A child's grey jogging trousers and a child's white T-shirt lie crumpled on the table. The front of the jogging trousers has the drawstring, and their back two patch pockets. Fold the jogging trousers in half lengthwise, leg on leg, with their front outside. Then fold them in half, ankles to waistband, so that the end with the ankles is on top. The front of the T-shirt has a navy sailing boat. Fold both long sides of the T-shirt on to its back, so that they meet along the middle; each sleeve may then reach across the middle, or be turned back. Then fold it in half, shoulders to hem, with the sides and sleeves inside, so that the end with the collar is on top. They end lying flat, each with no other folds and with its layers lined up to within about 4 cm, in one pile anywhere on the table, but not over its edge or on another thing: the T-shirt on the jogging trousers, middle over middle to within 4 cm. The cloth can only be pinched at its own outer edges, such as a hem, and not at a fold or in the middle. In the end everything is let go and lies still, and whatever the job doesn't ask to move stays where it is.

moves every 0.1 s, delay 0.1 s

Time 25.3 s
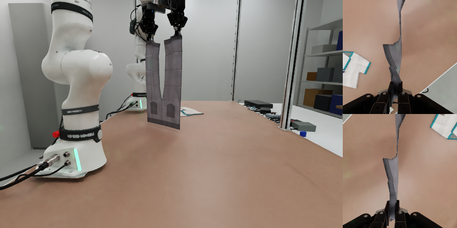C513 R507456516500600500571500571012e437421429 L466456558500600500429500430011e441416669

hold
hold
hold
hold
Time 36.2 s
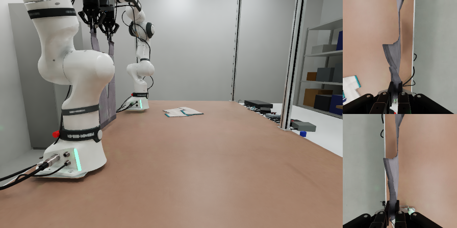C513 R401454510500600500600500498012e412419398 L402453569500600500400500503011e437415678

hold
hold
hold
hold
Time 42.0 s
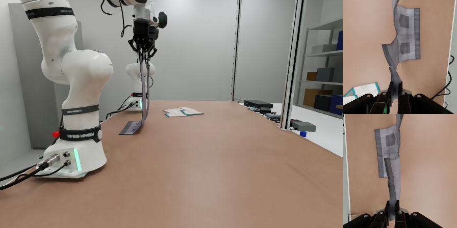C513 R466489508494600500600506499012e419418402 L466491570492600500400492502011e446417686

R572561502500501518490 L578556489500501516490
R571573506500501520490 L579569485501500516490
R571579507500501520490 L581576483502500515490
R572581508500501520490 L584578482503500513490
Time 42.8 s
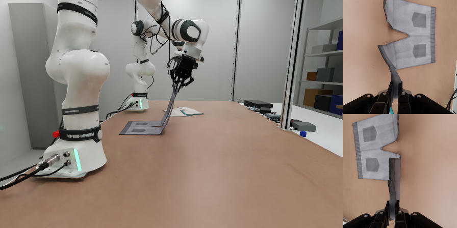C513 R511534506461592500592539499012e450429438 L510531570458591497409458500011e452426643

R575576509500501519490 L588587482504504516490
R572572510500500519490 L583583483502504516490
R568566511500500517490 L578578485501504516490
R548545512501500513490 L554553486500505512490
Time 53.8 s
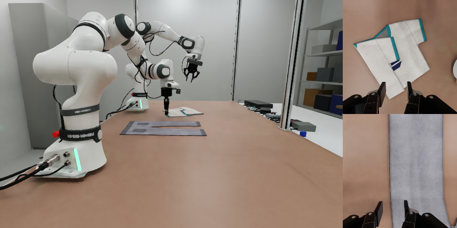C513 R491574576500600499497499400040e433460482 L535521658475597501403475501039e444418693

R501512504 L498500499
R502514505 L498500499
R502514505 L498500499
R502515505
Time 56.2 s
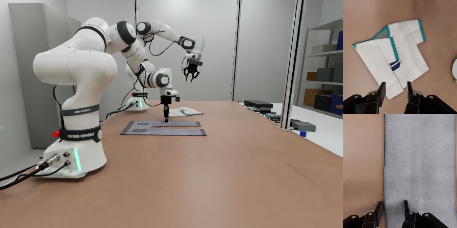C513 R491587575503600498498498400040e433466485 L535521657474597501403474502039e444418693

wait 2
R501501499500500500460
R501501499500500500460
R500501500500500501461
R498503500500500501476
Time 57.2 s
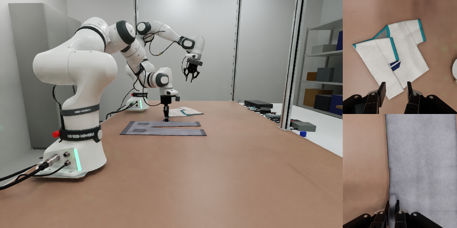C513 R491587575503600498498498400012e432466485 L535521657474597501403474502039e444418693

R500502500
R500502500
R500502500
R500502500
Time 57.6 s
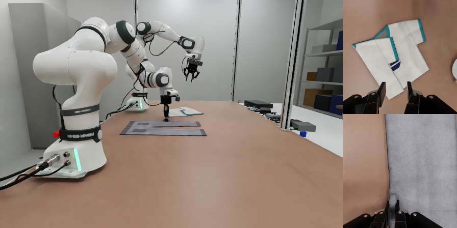C513 R491587575502600498498498400012e432466485 L535521657474597501403474502039e444418693

R500502500
R500502500
R500502500
R500502501
R500502501
R501502501
R501502501
R501498501
R501495501
R500477499501501501490
R500459497
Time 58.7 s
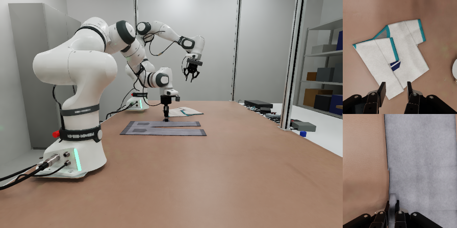C513 R491587574502600498498498400012e432465484 L535521657474597501403474502039e444418693

R500439490503502501490
R498424484504502502490
R496420469508502502490
R493422456511502501490
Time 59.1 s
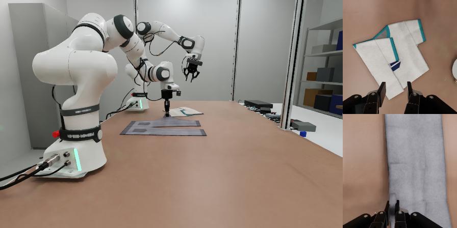C513 R493572573502600500496500400012e431456479 L535521657474597501403474502039e444418693

R491433441517501501490
R489443431521501500490
R485457423523501501490
R482467420524501501490
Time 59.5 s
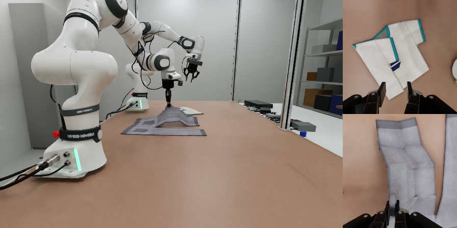C513 R495556559504599517494517402012e429438463 L535521657474597501403474502039e444418693

R480478419525500501490
R480485419526500500490
R482492432524499500490
R485495446519499499490
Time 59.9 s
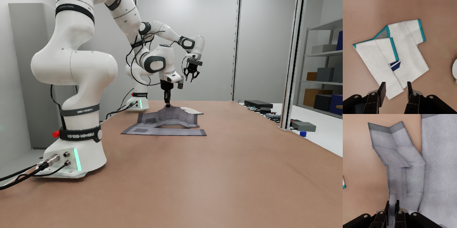C513 R493555535503592540491540409012e431425444 L535521657474597501403474502039e444418693

R490496458517499498490
R494496470514500497490
R496504471514500497490
R498504476512500496490
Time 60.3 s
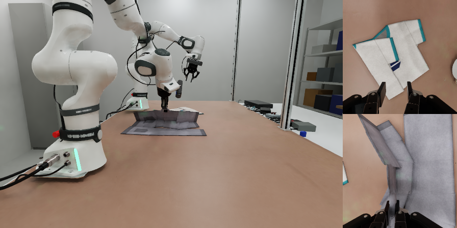C513 R491559523504585553491553416012e433422436 L535521657474597501403474502039e444418693

R497513471514499497490
R499508478512499498490
R501518476510500498490
R502527474508501499490
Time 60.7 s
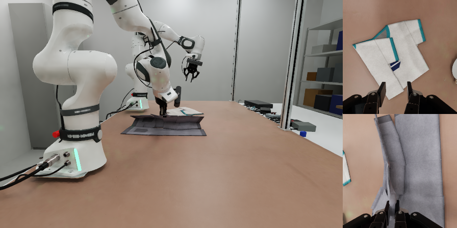C513 R490564515506578563491563423012e435422436 L535521657474597501403474502039e444418693

R501526480505500499490
R501522485
R501512492
R499507494
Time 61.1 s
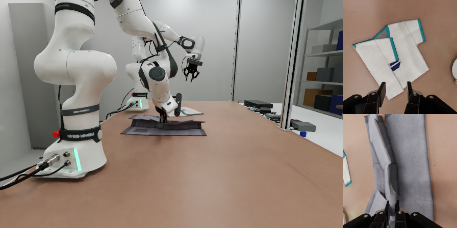C513 R491571511507574567491567427012e437424438 L535521657474597501403474502039e444418693

R499504496499499499518
R499501498500499499518
R499499499501499499518
R499497500501499500510
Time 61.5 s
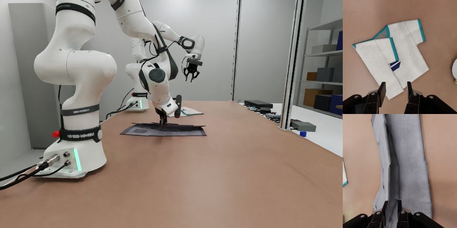C513 R491572509507575566492566426030e437424440 L535521657474597501403474502039e444418693

R499497500
R499497500
R498497500
R498498501
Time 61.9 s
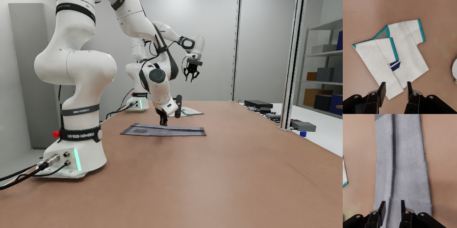C513 R491572509507574566492567426030e437424440 L535521657474597501403474502039e444418693

R497498501
R497497501
R498497500
R499494498
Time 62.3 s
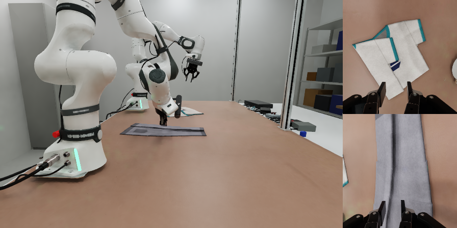C513 R490572510507574567492567426030e437424440 L535521657474597501403474502039e444418693

R499490496
R500476489499499499500
R502463483497497499500
R517456487490488495511
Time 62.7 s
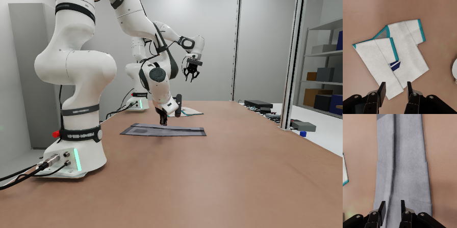C513 R491570508506576565495565424030e437423435 L535521657474597501403474502039e444418693

R526456495487482493511
R529464501488483491510
R535474507485481489500
R534486508485483490500
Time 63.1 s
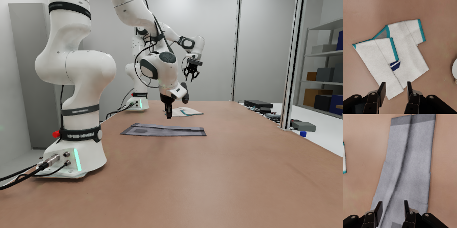C513 R497558506499583556517555418041e436420425 L535521657474597501403474502039e444418693

R541491512481480489500
R537496511483483490500
R550499514478475488500
R563502516473467485500
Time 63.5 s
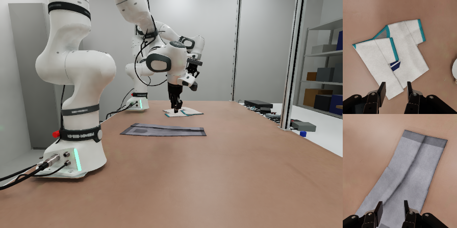C513 R505553508498591542542539418041e438420426 L535521657474597501403474502039e444418693

R575514517473460484500
R581527518475456486500
R584545516477451488500
R586558514478446490500
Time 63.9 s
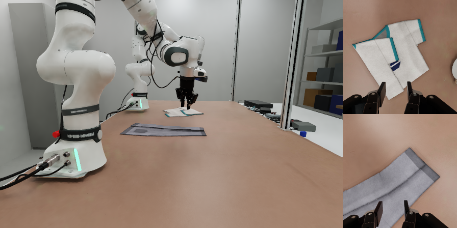C513 R524553511498598522579515440041e443427440 L535521657474597501403474502039e444418693

R579560515480449492500
R572557516482453493500
R552543516487466495500
R535529515491477497500
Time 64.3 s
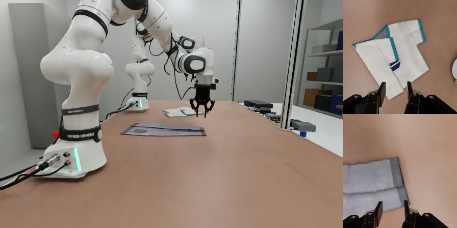C513 R545568512499600505599502483041e454440457 L535521657474597501403474502039e444418693

R518516513494487498500
R509507511496493499500
R504504509497496499500
R502504507498498499500
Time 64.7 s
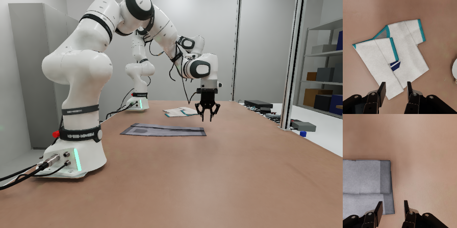C513 R549570514500600502600500493041e458446462 L535521657474597501403474502039e444418693

R501506505497498500500
R501507505497498500500
R501507505
R502506505
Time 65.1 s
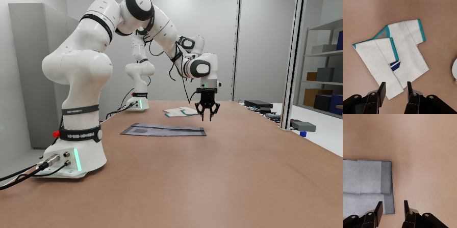C513 R549570515500600501600501495041e458447463 L535521657474597501403474502039e444418693

R502505503
R501503501
hold
R500498499
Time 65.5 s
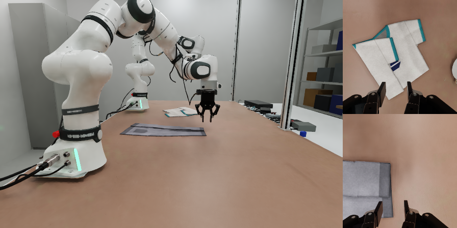C513 R549572516500600500600500496041e459448464 L535521657474597501403474502039e444418693

R499497499
R499497499
R499497499
R499498498
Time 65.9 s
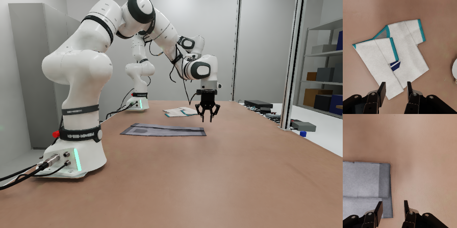C513 R549572516500600500600500495041e459449464 L535521657474597501403474502039e444418693

R499498498
R499498498
R499498499
R498498499
R498498499
R498498500
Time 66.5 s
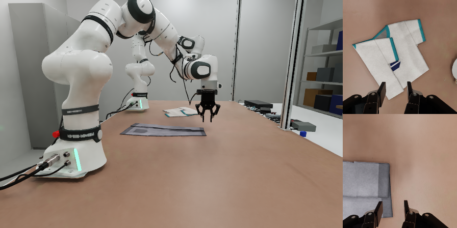C513 R550572516500600500600500495041e459449464 L535521657474597501403474502039e444418693

R498499499
R498500499
R498501499
R498501499
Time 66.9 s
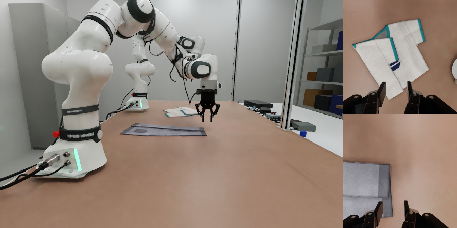C513 R549571516500600500600500495041e459448464 L535521657474597501403474502039e444418693

hold
hold
hold
hold
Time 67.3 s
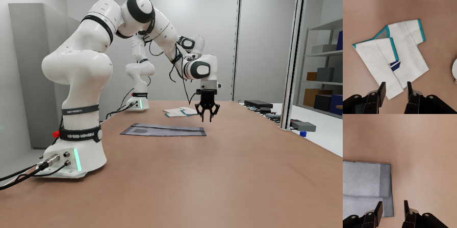C513 R549572515500600499600500495041e458448464 L535521657474597501403474502039e444418693

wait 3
R501500500500501499500 L499500497
R500499500501503499500 L497501493500499500500
R497496500501509499500 L488506475500494498500
R494493500501514500500 L480511458501490497500
R490490500501519500500 L470516440502486496500
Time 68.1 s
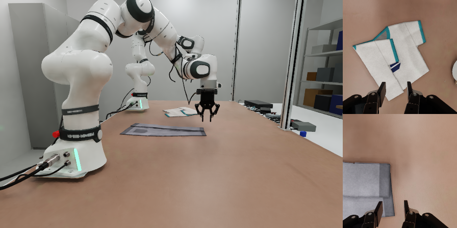C513 R549571515500600499599499488041e457447464 L533522653476597501403476498039e443418693

R487488501501523500500 L463518430502483496500
R485487501501525500500 L460520426501482496500
R484487501501526501500 L460521425501481496500
R484487501502526501500 L460521425501481496500
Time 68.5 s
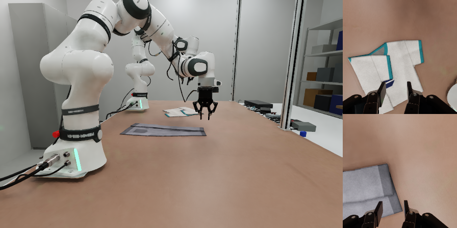C513 R546567515502600499593498464041e454445463 L523528631482598500403482482039e441418692

R484487500502526502500 L460521425501481496500
R484487500502526502500 L461521425502481496500
R484487501502526502500 L462523426503481497500
R483487502503526502500 L464526427504480497500
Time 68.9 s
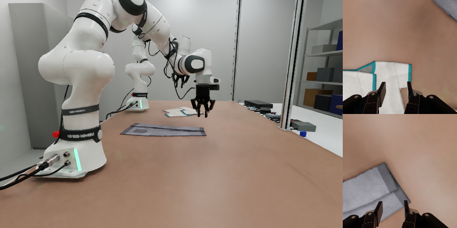C513 R542564514502600498580497441041e450442462 L510531608489599497407489465039e440417687

R483487503503526502500 L466529427504480497500
R483491503503526502500 L465531430505479498500
R483495504503526502500 L464531433505478499500
R483499504503526502500 L461530434504476500500
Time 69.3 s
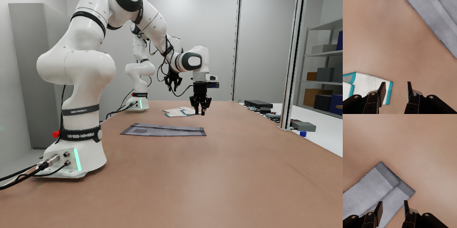C513 R538561513502600497562497422041e446439461 L498537588494600497415493447039e441416677

R483502504503527502500 L459529433504474500500
R484504505503527501500 L457528431503472500500
R485504505504528501500 L455529430503472500500
R486504506504528500500 L454530429504472500500
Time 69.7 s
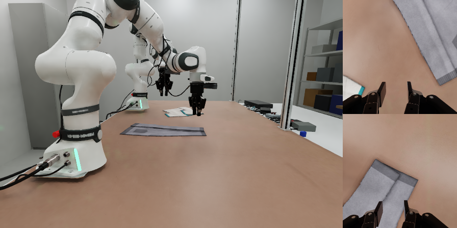C513 R533562513501600497538496408041e443438461 L483543569496600496432494427039e441417664

R487503506504528500500 L454532429504472500500
R487503506504528500500 L454533428504472500500
R487503507504528500500 L454534427504472499500
R488502507504527500500 L457534430504473499500
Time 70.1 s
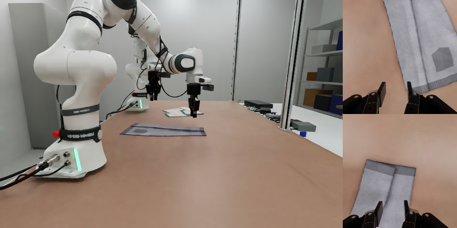C513 R529564512501600497510496401041e439438462 L468548550498600496455496411039e440420650

R489502507504525500500 L459533434503475499500
R493500507504518500500 L472528450503481500500
R496499507504512500500 L484523465503487500500
R499498507504507500500 L495518480503492501500
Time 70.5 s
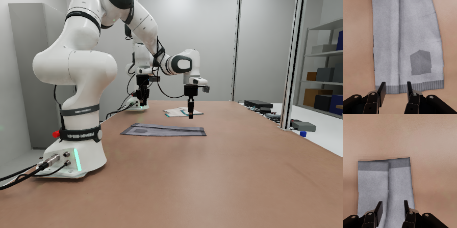C513 R525566512500600496490496401041e437438462 L456554535501600497473497404039e437424638

R501497508504504500500 L500513489503495501500
R502497508504502500500 L501511494503497501500
R502497509504501500500 L501510496503497501500
R502497509504501500500 L500511497503498501500
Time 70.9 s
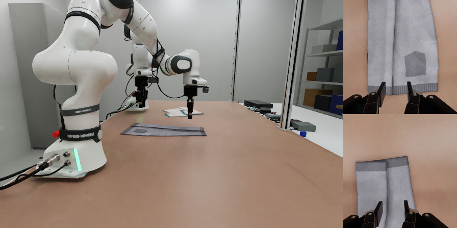C513 R525566512500600497487497401041e437437463 L456554533501600497475497403039e437426635

R502497507503500500500 L500511498503498501500
R501497505 L500511498503498501500
R501498504 L500509498
R501499502 L499506498
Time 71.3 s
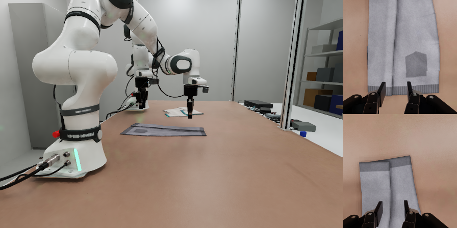C513 R525565514500600500485500401041e437437462 L457556533500600499477499403039e437427633

R501499501 L499502499
hold
L500497501
L500497502
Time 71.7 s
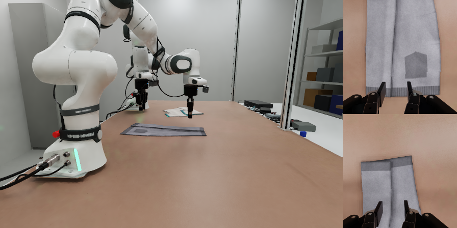C513 R526565514500600500487500401041e437437462 L457558532500600500477500403039e437428631

L500497502
L500498503
L499498503
L499498503
L499498503
L499498503
L499498503
L499499503
L499500503
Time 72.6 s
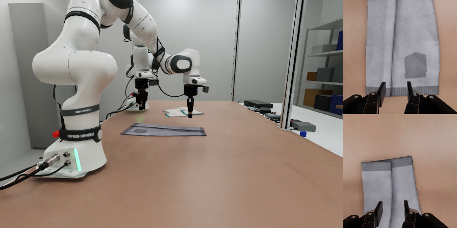C513 R526565514500600500487500401041e437437462 L457557532500600499477499403039e437428632

L499500503
L500501502
hold
hold
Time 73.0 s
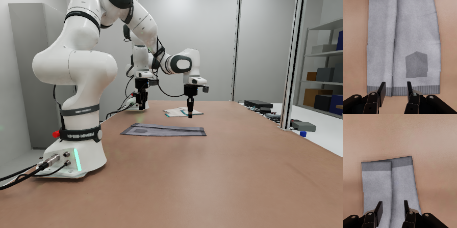C513 R526565514500600500487500401041e437437462 L456557533500600500477500403039e437427632

hold
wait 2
R504507501500501500492 L502509500500501500492
R508514502500501500492 L504519502500502500492
R513526503500501500492 L507534504499503500493
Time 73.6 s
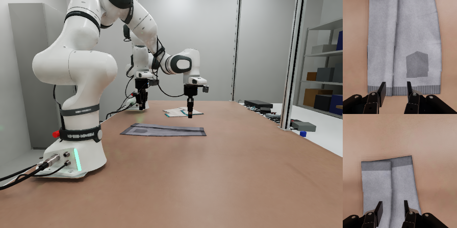C513 R526565514500600500486500401033e437438463 L456558533500600500477500403031e437428631

R519536505 L510547504499504500500
R519536505 L511548502499505500500
R521537506 L511549501500505500500
R519534506 L509545499500505500500
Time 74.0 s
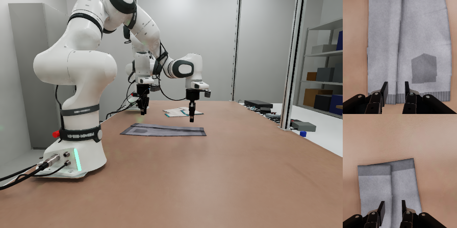C513 R529573514499600500486500401033e440443467 L459568536500600500475500403031e437430628

R517531507 L508539497500505500500
R515527507 L506535497499505500500
R513524506 L505530496499504500500
R512521506 L505526496499504501500
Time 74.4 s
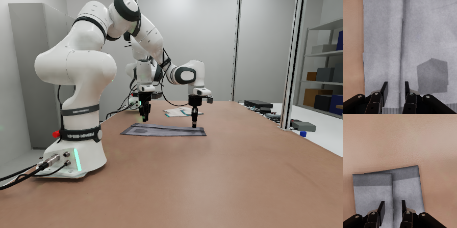C513 R532580515499600499486499401033e443449472 L460578537500600500473500404031e438433623

R510519505 L504523497499503501500
R509518504 L504522497499503501500
R508518504 L504522496500503500500
R508518504 L504523497500503500500
